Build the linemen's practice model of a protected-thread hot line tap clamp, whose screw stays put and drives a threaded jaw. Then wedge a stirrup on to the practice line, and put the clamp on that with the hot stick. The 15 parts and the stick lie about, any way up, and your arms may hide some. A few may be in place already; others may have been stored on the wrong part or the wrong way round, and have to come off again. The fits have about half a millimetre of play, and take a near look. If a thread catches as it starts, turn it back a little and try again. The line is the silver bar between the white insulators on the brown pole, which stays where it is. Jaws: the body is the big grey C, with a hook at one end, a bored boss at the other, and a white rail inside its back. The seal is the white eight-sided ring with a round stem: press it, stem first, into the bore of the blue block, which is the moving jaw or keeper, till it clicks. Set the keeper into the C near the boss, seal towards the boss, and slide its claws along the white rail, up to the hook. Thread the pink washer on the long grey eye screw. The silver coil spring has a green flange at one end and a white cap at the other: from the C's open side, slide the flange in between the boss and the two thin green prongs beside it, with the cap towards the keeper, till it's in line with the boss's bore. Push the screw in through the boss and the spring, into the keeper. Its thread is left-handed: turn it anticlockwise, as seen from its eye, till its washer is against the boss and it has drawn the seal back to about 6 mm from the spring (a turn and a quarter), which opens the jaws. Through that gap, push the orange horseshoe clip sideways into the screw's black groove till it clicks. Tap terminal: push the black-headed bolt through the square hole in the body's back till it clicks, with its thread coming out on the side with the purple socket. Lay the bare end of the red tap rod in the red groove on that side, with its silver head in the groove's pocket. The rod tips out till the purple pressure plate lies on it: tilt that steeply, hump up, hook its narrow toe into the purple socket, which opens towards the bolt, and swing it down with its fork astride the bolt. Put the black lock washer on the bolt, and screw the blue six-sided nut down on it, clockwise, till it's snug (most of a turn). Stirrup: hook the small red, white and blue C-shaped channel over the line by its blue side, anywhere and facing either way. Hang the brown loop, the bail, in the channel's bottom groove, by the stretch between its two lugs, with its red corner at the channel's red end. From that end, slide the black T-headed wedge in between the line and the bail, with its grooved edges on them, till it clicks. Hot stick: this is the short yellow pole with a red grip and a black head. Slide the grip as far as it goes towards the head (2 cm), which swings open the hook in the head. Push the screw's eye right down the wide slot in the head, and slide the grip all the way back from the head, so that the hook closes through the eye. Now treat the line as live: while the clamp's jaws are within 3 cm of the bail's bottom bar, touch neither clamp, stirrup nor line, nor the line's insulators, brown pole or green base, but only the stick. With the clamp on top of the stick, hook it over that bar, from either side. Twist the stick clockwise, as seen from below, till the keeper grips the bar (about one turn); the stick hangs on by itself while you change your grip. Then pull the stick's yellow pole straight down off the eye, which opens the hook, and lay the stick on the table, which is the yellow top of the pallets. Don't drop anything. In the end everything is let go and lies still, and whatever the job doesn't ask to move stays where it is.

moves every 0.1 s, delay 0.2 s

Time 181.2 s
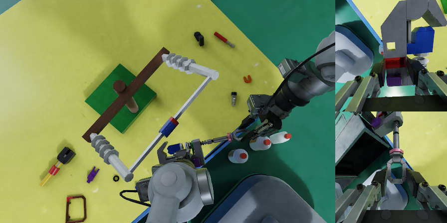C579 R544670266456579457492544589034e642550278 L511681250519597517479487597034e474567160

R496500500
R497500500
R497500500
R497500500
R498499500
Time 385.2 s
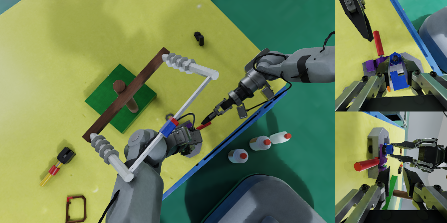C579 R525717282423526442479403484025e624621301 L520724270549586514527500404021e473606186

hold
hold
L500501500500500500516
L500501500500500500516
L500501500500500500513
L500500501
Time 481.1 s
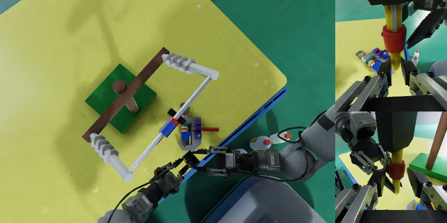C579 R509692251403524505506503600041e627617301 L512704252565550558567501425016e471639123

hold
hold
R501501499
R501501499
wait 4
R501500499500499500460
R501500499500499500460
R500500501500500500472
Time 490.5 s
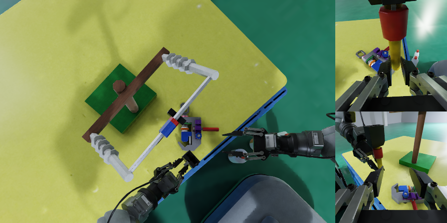C579 R534684263403524504505504600049e670609290 L512704252564550558567501426016e471639123

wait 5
R500499501e501500499
R501498501502500500500e501498499
R501498500504498500500e502497499
R502498499506497500500e502495499
R503498501508496500500e503494498
R505498502509495500500e504492497
R506498502511495500500e505491497
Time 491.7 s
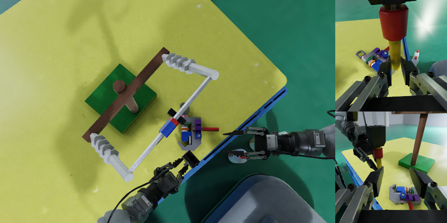C579 R535683263403523503503497600049e671607290 L512704252564550558567501426016e471639123

R506498502513494499500e506491496
R507499502514493499500e507490495
R509499504516493500500e507490495
R511501504517493499500e508490494
R511502505518493499500e509490493
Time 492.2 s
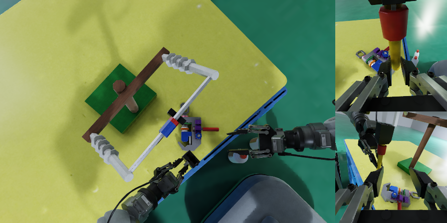C579 R538682263403523497491474596049e674603288 L512704252564550558567501426016e471639123

R512503505519492499500e510491492
R514505507520492498500e511491491
R514507508521492498500e512492490
R515507509521491498500e512494490
R516509510521491498500e512495489
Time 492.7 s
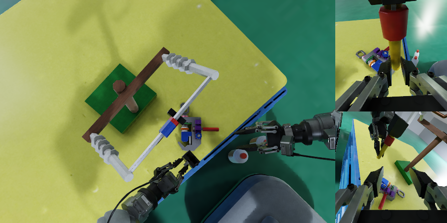C579 R545684265404528491476443579049e679598284 L512704252564550558567501426016e471639123

R515510512522492498500e512497489
R516512511523492498500e513499489
R515513511523492498500e513501489
R514513513523492498500e512502490
R513514514523491498500e511504490
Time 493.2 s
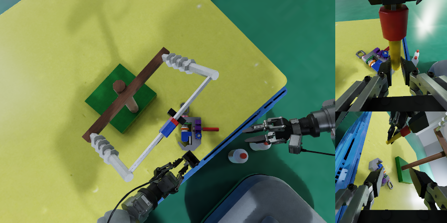C579 R553690269407536488462418544049e685596279 L512704252564550558567501426016e471639123

R512514514523491498500e511506490
R511514515524491498500e510507491
R509514515524491498500e508508493
R506513515523491499500e507510494
R504512515523490499500e506512495
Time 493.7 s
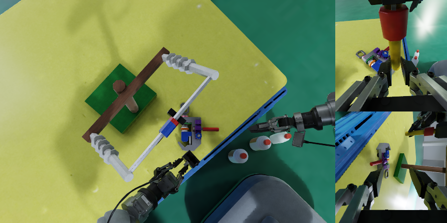C579 R560698275411545489455411497049e690599274 L512704252564550558567501426016e471639123

R502512516524489499500e504512497
R500510516524489500500e502512498
R498509515523489500500e501511500
R496508515523489500500e500511501
R494506515524489500500e498511502
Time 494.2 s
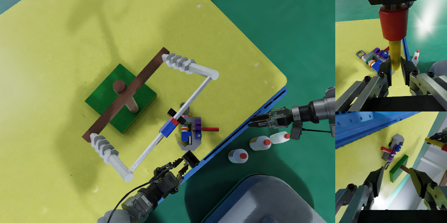C579 R562705282414551492460423450049e692605272 L512704252564550558567501426016e471639123

R493506514523488500500e497510503
R491503513522488501500e496509504
R491502515522488501500e495507505
R491501513522488501500e494505506
R490499514522488501500e493502508
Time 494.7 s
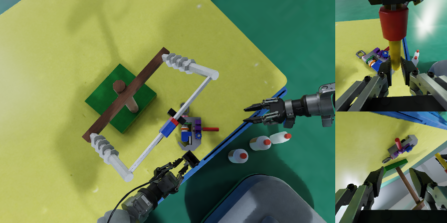C579 R559708289415553495476453415049e691610274 L512704252564550558567501426016e471639123

R489498512521488500500e492500508
R489496513521488501500e492499508
R490495512520488501500e492498508
R492496512518489500500e493498507
R491495511517489500500e493498506
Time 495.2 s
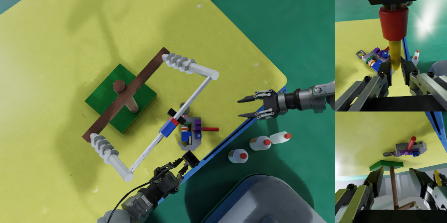C579 R554708294416554497498491400049e688612277 L512704252564550558567501426016e471639123

R493495511517489500500e494497506
R494495510516490500500e494496505
R495495509514491500500e495496504
R496495508512492500500e496496504
R497496508511493500500e496496503
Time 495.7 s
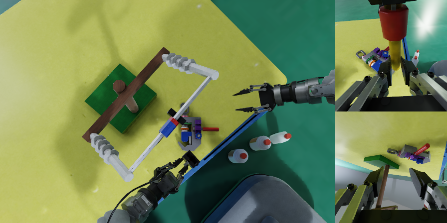C579 R551706299417556497518521404049e685611280 L512704252564550558567501426016e471639123

R497497507510494500500e496496503
R498497506508495500500e497497502
R498498504506496500500e498498502
R499498503505497499500e499498501
R499499501503499500500e499499501
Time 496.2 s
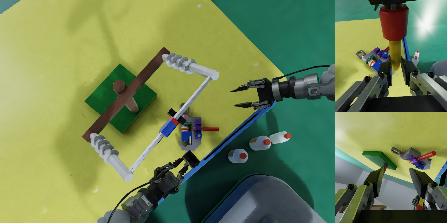C579 R550705302418557497529538412049e683609281 L512704252564550558567501426016e471639123

Re500499500
R500500498
R499499499
hold
hold
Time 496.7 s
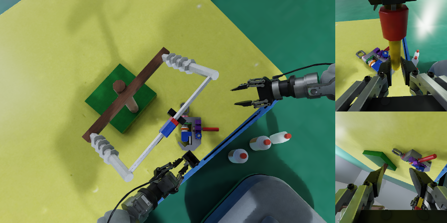C579 R550705303418557498531541414049e682608282 L512704252564550558567501426016e471639123

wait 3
R494501495504495495519
R488504491508491490519
R482501490510490490532
R483501490510490491523
R484502489510490490527
R484502490510490490517
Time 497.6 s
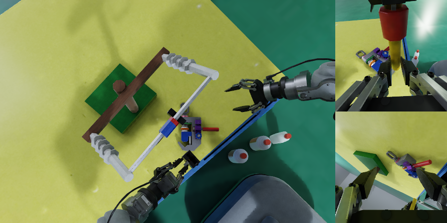C579 R545707300427568496546545423078e676607287 L512704252564550558567501426016e471639123

R483501490510490490510
R484502491510490490500
R484502490509489490500e458479516
R485503490509490490500e453475514
R487504493511491489500
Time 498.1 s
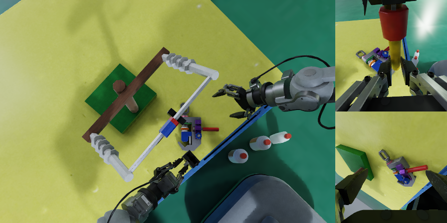C579 R538709295442582497568546443099e660602295 L512704252564550558567501426016e471639123

R487505492510490489500
R485505492510490489500
R486505494510491489500e440470499
R486505492510490490500e436465494
R487504497511490489500
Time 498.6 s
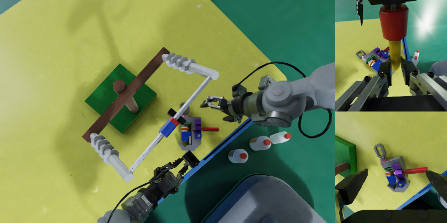C579 R530712290460591504585539464099e635592299 L512704252564550558567501426016e471639123

R487505496511491489500
R485505494510491490500
R486506493510490490500e437477474
R486505495509491491500e440477470
R492502501507494493500
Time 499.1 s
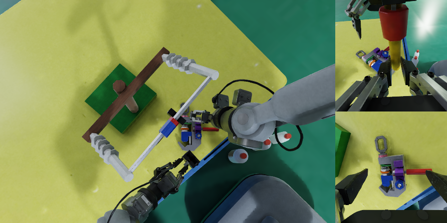C579 R524715285477596515596525487099e605581294 L512704252564550558567501426016e471639123

R495505504504498496500
R496507502503499497500
R497508501502498498500
R497507501502498498500
R497507501502499498500e486502492
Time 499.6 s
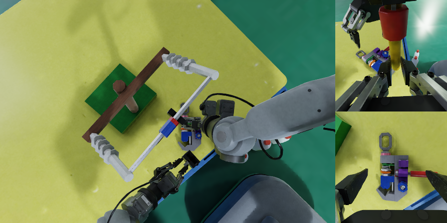C579 R519718284484596523599517498099e588576285 L512704252564550558567501426016e471639123

R496507500502499498500e485502492
R498506501502499498500
R499503501
hold
hold
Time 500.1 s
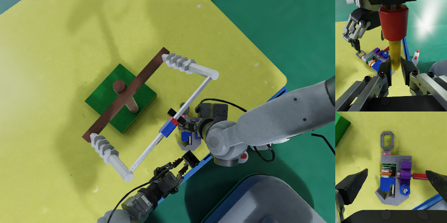C579 R518720284486596525599514501099e582577283 L512704252564550558567501426016e471639123

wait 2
R500505502500500500491
R500509504500500500491
R499513505500500500493
R497516505
R497518504
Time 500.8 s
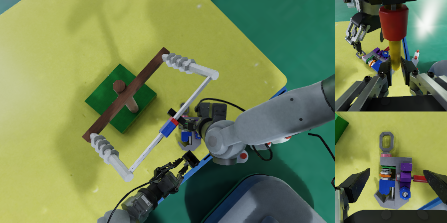C579 R518723285487596526599514501092e581579283 L512704252564550558567501426016e471639123

R498517504
R499510503
R499508503
R498508503
R499509502
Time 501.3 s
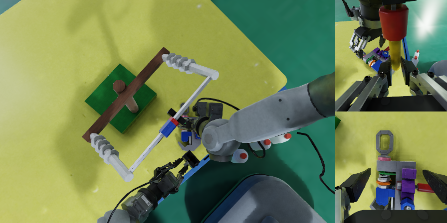C579 R517730287487596526599514501091e579585283 L512704252564550558567501426016e471639123

R499508502
R499505501
R499505501
R498506501
R499507502
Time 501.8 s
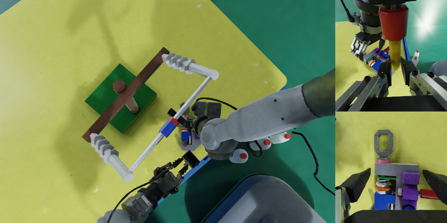C579 R517733288487596526599514501091e578588284 L512704252564550558567501426016e471639123

R499504501
hold
hold
hold
R499500500500500500460
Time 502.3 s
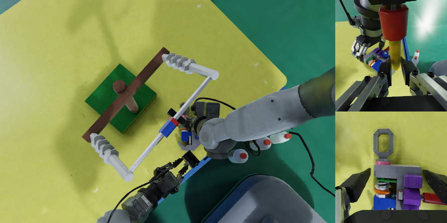C579 R516735289487596526599514501091e577589284 L512704252564550558567501426016e471639123

R500500500500500500460
R500500500500500500460
R500500500500500500460
R500500500500500500460
R500500500500500500460
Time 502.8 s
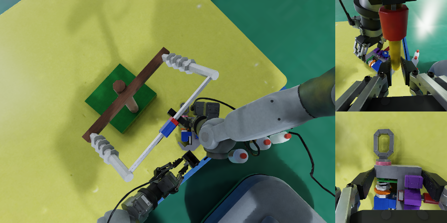C579 R516735289487596526599514501076e577589283 L512704252564550558567501426016e471639123

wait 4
R501493499
R502487498
R501482498
R499481499
R498488499
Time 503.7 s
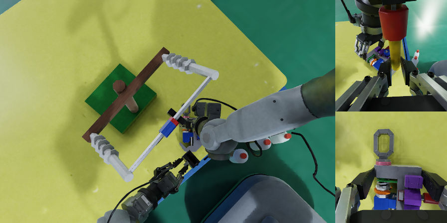C579 R517733288487596526599513501076e578588283 L512704252564550558567501426016e471639123

R498494500
R499497501
R498497501
R498497501
R498497501
R498497501
R498497501
R498497501
R498497501
R499498500
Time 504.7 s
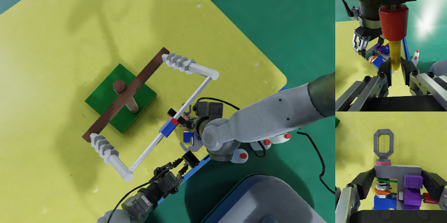C579 R517730287487596526599513501076e579584283 L512704252564550558567501426016e471639123

hold
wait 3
R505487496493503503490
R510474492487505506490
R511467493486506507490
R511467489485506507490
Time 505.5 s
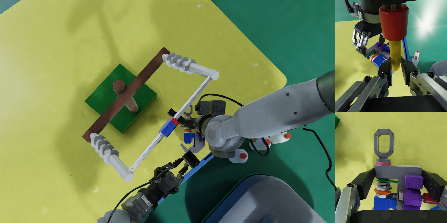C579 R519726286485597519599516497076e585582286 L512704252564550558567501426016e471639123

R512468488485506507490
R512468490486506507490
R511468489485506507490
R511467489485506507490
R511467490486506507490
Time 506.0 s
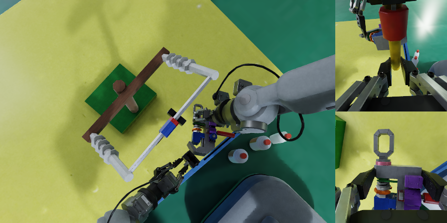C579 R525710281474596495595525480076e612575293 L512704252564550558567501426016e471639123

R511467489486506507490
R510467488485506508490
R509467488485506508490
R506467487485507507490
R503467485485506507490
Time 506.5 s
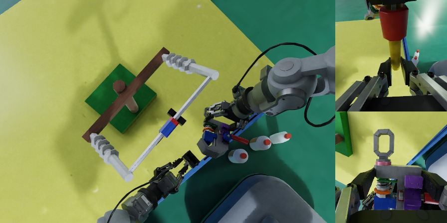C579 R531693276460588474588529462076e637575294 L512704252564550558567501426016e471639123

R498467484485506507490
R495467483485506508490
R491468482486506508490
R489470481485506507490
R486471480485505507490
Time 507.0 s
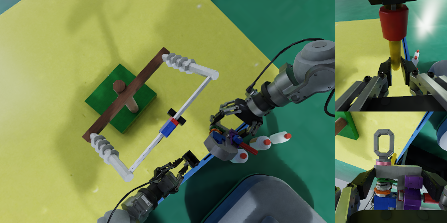C579 R531676269446572458578526443076e654580292 L512704252564550558567501426016e471639123

R485473480485506508490
R483474480485506508490
R484474479485505507490
R483473479485506507490
R483473479485506507490
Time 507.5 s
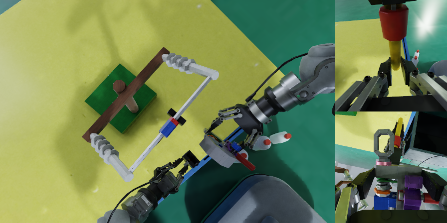C579 R524662259432552448568518429076e659585292 L512704252564550558567501426016e471639123

R484474478485505507490
R484475478485505508490
R489486483490504505490
R494498488495502502490
R495501491496501502490
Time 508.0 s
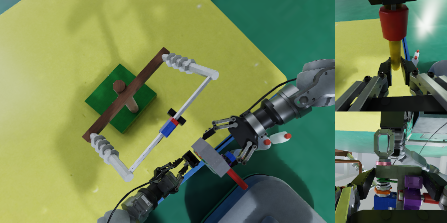C579 R515649250421529446558506419076e658589293 L512704252564550558567501426016e471639123

R495500491496500502490
R495501492496500502490
R495500493497501502490
R497500495
R499498495
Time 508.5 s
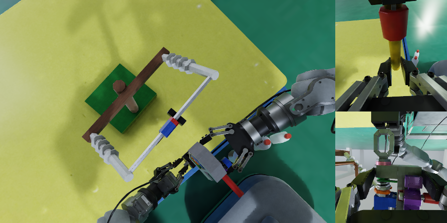C579 R513650247419523447555502417076e656590295 L512704252564550558567501426016e471639123

R499497497
R499497498
R499498497
R499498497
R499498498
R499498498
R499498498
R499497498
R499497498
R500498498
R500499498
hold
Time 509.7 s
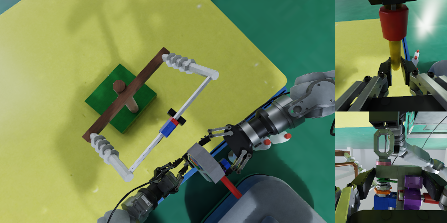C579 R512650246418522447555502417076e655591295 L512704252564550558567501426016e471639123

R500499499
R500499499
R500499498
R500499498
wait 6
R500501501499499501490
R501502501
R501504503499500501490
R501503503
R502505504499499501490
R502505504
R501507504
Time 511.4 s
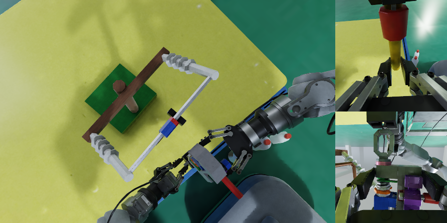C579 R512650246419519445557502418076e655592296 L512704252564550558567501426016e471639123

R500506502
R500507501
R500507501
R501506501
R501505501
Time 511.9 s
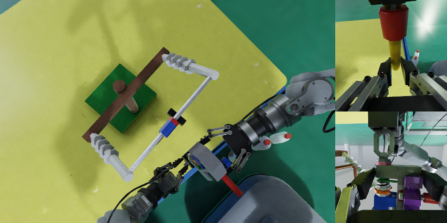C579 R513652246419518444557502418076e654593296 L512704252564550558567501425016e471639123

R501505501
R501505501
R501505501
R501505501
R501505501
R501504501
R501503501
R501503501
R501503501
R501502501
R500502501
R500502501
R501502501
R501502501
R500502501
R500502501
R501502501
R501502501
R501498501
R501494502
R501493501
R500492500
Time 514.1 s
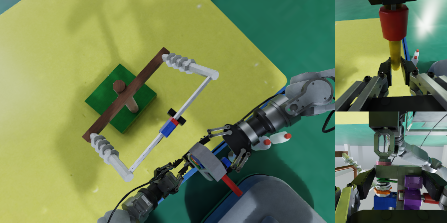C579 R513653246419519444557502418076e654593296 L512705252565550558567500426016e471639123

R498488499 L499506497
R498489499500500503490 L499506497
R498490499500500503490 L499506497
R498490499 L500505497
R498491498 L500504498
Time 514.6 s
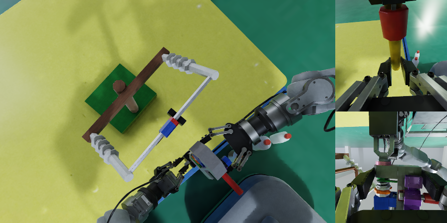C579 R513653247419520445557501418076e655593296 L512703252565549558567501425016e471639123

R498491498 L500503498
R498492499 L500503498
R498492499 L500503498
R498492499 L500503498
R498492499 L500503498
R498492499 L500502499
R499495499
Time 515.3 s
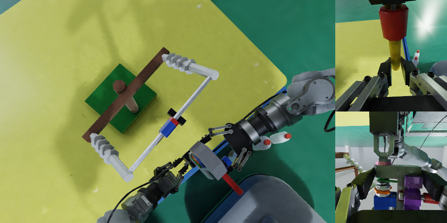C579 R513653247419520445557502418076e655593296 L512704252565549558567501425016e471639123

R500497499
R500498499
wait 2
R500499500
R500500500
R501501500
R501502500499499501490
R501503500
R500505501
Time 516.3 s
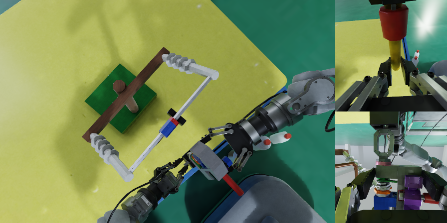C579 R513651247419518444557502418076e655593296 L511704252564550558567501425016e471639123

R499504500
R499504500
R500504500
R500505500
R500505500
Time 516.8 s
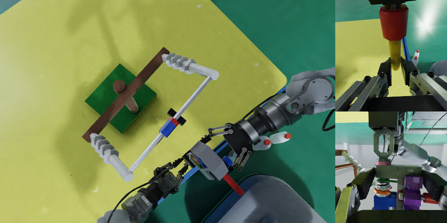C579 R513652247419517444557502418076e654593296 L511704252564550558567501425016e471639123

R500506500
R500505500
R500504500
R500504500
R500504500
